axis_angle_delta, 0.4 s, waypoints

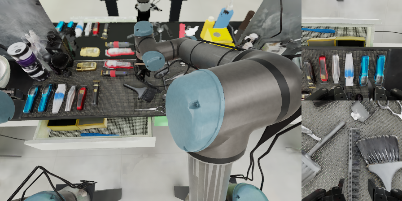R 593 -2 54, 0 0 -100, -80 61 0, 46. L 372 490 237, 34 0 -94, 0 100 0, 46. Camera 62 -6 747, 48 -3 -87, -4 -100 1

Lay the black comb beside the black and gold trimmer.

right position: -0.1 0.1 -3.2; rotation: -0.01 0.03 -1.00 0.5; gripper: 4.6
left position: 0.0 0.0 0.0; gripper: 4.6
